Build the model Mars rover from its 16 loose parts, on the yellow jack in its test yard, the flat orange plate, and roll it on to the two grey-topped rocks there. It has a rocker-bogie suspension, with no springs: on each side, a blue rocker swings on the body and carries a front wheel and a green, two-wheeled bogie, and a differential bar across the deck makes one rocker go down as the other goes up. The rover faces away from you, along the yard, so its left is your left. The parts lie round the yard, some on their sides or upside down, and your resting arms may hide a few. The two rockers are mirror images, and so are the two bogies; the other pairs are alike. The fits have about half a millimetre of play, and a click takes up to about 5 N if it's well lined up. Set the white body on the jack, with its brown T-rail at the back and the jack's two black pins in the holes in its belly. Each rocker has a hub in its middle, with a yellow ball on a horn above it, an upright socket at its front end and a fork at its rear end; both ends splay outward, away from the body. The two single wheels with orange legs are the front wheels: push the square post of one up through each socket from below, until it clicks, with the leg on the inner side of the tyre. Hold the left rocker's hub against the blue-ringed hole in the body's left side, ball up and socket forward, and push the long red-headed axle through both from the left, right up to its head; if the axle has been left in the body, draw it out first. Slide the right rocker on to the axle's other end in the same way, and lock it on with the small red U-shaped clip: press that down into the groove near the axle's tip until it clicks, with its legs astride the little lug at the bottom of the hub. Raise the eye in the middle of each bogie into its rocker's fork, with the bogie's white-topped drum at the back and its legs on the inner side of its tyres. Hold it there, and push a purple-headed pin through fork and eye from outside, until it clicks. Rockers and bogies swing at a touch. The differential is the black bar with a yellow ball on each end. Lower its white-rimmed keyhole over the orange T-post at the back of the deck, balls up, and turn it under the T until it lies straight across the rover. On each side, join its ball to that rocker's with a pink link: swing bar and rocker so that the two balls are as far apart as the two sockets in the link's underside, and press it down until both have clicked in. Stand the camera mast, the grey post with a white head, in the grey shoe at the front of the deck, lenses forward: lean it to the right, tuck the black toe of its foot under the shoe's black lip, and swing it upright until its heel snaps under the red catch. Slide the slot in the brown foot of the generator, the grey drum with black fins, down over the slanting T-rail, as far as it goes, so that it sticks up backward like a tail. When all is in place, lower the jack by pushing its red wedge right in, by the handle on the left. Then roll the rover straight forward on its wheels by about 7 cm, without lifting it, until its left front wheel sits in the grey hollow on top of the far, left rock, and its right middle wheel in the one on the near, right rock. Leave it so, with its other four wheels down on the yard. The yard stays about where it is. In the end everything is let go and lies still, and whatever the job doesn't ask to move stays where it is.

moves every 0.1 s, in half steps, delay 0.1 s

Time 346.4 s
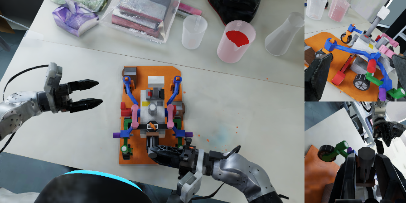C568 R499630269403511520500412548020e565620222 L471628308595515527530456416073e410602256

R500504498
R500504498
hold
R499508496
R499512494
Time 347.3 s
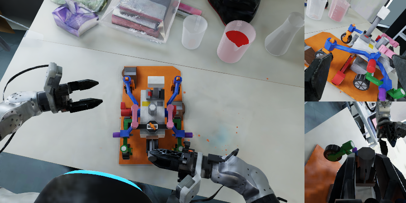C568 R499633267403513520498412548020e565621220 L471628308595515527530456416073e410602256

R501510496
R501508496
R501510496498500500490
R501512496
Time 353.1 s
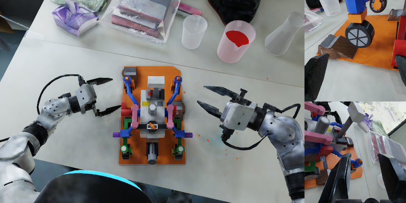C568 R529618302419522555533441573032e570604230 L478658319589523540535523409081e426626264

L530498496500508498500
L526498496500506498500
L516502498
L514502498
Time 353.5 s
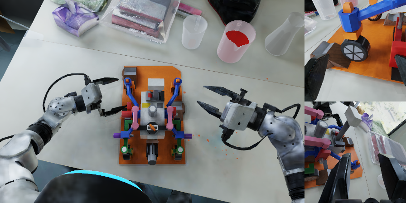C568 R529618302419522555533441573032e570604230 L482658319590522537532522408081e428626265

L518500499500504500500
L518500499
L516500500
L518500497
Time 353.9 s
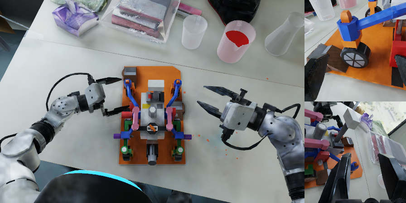C568 R529618302419522555533441573032e570604230 L484658319591522536531522408081e429626266

L518500497
L522500497498504500500
L524500496
L524500496
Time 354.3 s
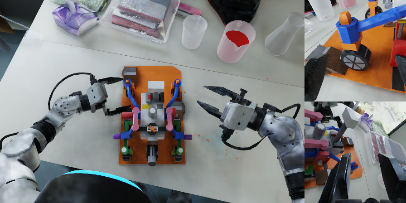C568 R529618302419522555533441573032e570604230 L486658319590523536531522408081e429626266

L524498496
L524498496
L522498497
L524498496
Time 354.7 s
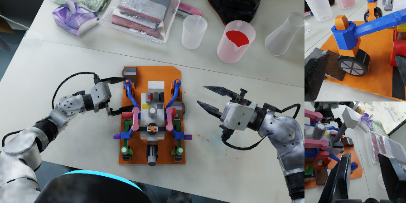C568 R529618302419522555533441573032e570604230 L488658319590524535531522407081e430626267

L526498496
L524498496
L512498496
L501498496
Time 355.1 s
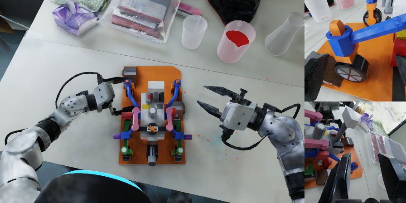C568 R529618302419522555533441573032e570604230 L490658319590524535531522407081e430626267

L501498496
L501498496
hold
hold
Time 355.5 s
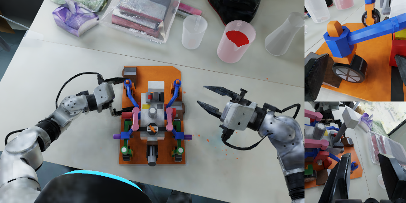C568 R529618302419522555533441573032e570604230 L490658319591524534530522407081e430626267

hold
L476500500
L449504500498498500500
L434492504496500501500
L432478504492504501500
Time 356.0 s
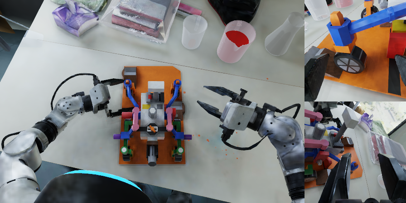C568 R529618302419522555533441573032e570604230 L486659318591524533529521407081e429625266

L464446501480512501460
L494424499466516503460
L526408488458520504470
L541414474453520507489
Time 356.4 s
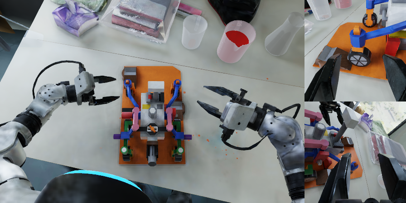C568 R529618302419522555533441573032e570604230 L480648319592529524522511403045e423617268

L546422459453518511500
L549426452456514515500
L559444434467512523500
L565458423476512532500
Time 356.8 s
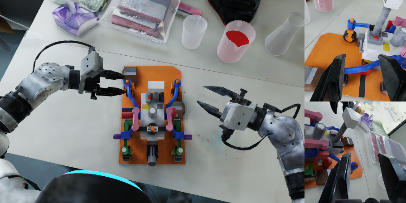C568 R529618302419522555533441573032e570604230 L488633313592539506512489401039e421604271

L562492418498516539500
L555518421514518542500
L535532440525516535500
L522528458530514526500
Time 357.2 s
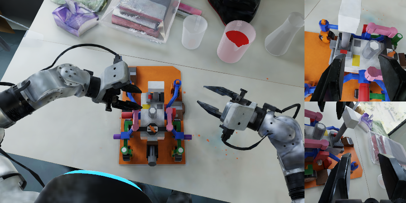C568 R529618302419522555533441573032e570604230 L499632299581558498504490401039e423597273

L507516483520508515500
L505504495513504506500
L501500504506500501500
L501498506
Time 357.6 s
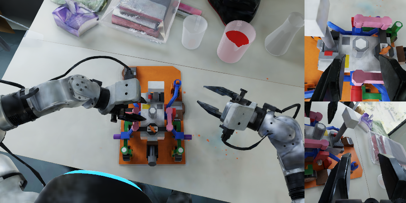C568 R529618302419522555533441573032e570604230 L501635295576565499499500400039e424596274

L501498506
L499496508
L501496506
L501496504
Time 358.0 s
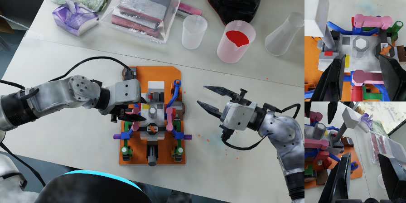C568 R529618302419522555533441573032e570604230 L501635295576565500499501400039e424596274

L500498502
hold
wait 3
L512512500502500502500
L526522500504500501500
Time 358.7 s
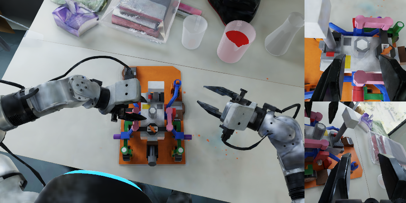C568 R529618302419522555533441573032e570604230 L501635295576565501499502400039e424597274

L530528499504500501489
L524528500502498502489
L512518502500498502494
L504510501
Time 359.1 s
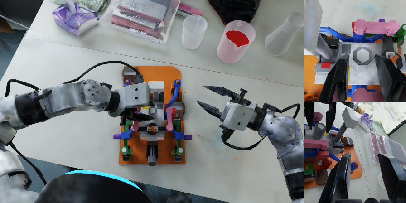C568 R529618302419522555533441573032e570604230 L506639295576565502499504400029e427599276

L498506500
L500504498
L500504498
hold
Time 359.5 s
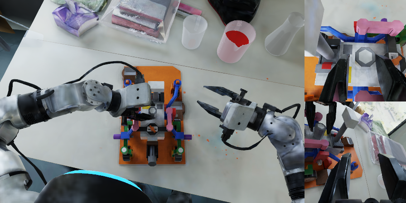C568 R529618302419522555533441573032e570604230 L506639295576565503500504400028e428600276

hold
L501500506
L502500512
L500500514
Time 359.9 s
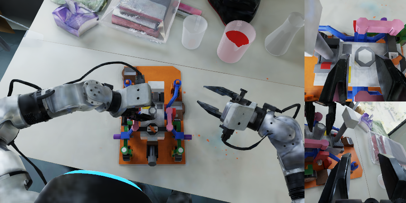C568 R529618302419522555533441573032e570604230 L506640296576565502500504400028e428600277

L501496518
L501494520
L503494518
L501494518
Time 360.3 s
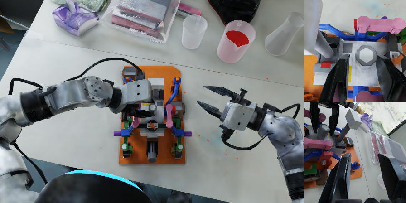C568 R529618302419522555533441573032e570604230 L506640298575566502500503400028e429600277

L501494518
L501492520
L501492522
L499492522
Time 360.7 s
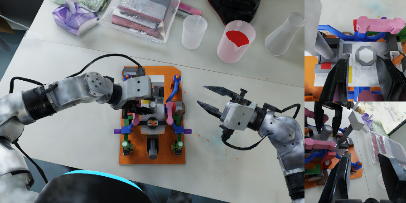C568 R529618302419522555533441573032e570604230 L506640300575566501499503400028e430600278

L499492522
L500492524
L500492526
L500492524
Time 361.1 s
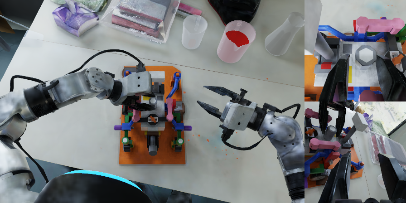C568 R529618302419522555533441573032e570604230 L507640302576565500498502400028e431600278

L500492524
L500494524
L500494524
L498494525
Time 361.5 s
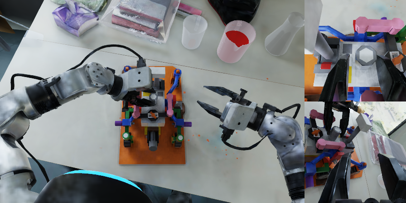C568 R529618302419522555533441573032e570604230 L507639305576565500498502400028e432600279

L498494525
L497496523
L499496522
L499494520
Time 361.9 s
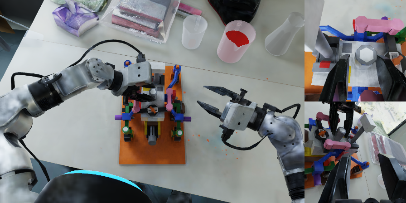C568 R529618302419522555533441573032e570604230 L507639309576565502500503400028e434600280

L501494518
L500494512
L501494508
L500494502
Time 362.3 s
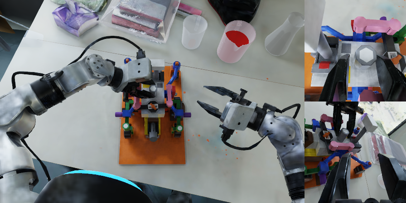C568 R529618302419522555533441573032e570604230 L507639311576565502500503400028e435600280

L500494498
L500494500
L500494500
L500496502
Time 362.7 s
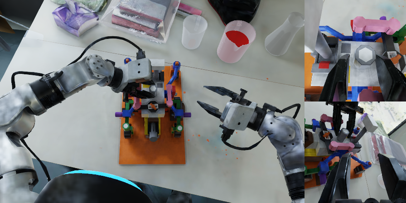C568 R529618302419522555533441573032e570604230 L507639311576565502500504400028e435600280

L500496502
L500496502
L500496502
L500496502
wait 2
L500498500500500498511
L500498500500500498511
L500498500500500498507
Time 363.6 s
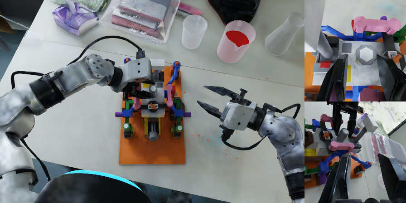C568 R529618302419522555533441573032e570604230 L506639311576566503500504400035e435600280

hold
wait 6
L484488500
L470478501
L453458495503500493500
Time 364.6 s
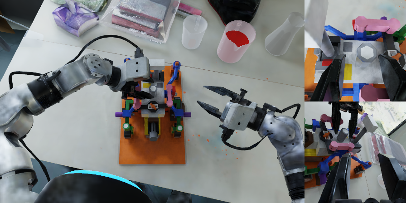C568 R529618302419522555533441573032e570604230 L505637311576565503500504400039e433599279

L448444490506504487500
L423436485520510475500
L406440480533516465500
L396458481544516469500
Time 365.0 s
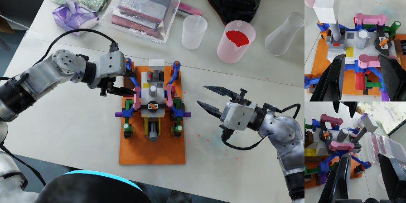C568 R529618302419522555533441573032e570604230 L491629311582557506501510400039e423597273

L406468482549516474500
L427480487542512484500
L440486493535506489500
L469492497519504493500
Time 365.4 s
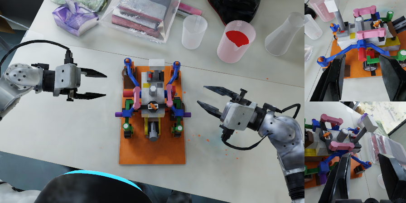C568 R529618302419522555533441573032e570604230 L475625307589543513498532405039e413597261

L486496500510502497500
hold
hold
L498504498
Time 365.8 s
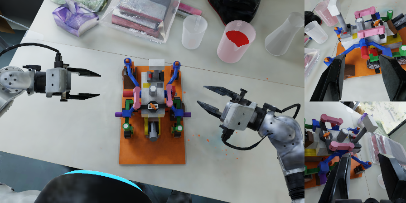C568 R529618302419522555533441573032e570604230 L472624307591540514497539408039e412597260

L500504498
L500504498
hold
hold
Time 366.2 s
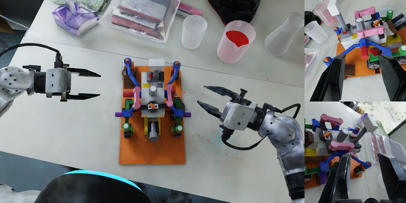C568 R529618302419522555533441573032e570604230 L472624307591540514497539408039e412597260

hold
hold
hold
hold
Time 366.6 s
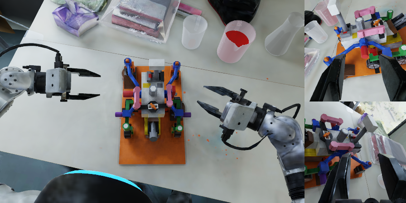C568 R529618302419522555533441573032e570604230 L472624307591540514497539408039e412597260

hold
hold
hold
hold
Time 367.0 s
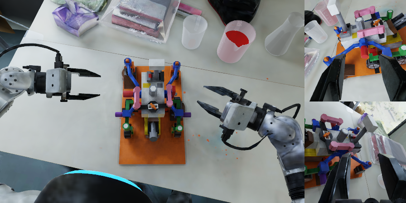C568 R529618302419522555533441573032e570604230 L472624307591540514497539408039e412597260

done
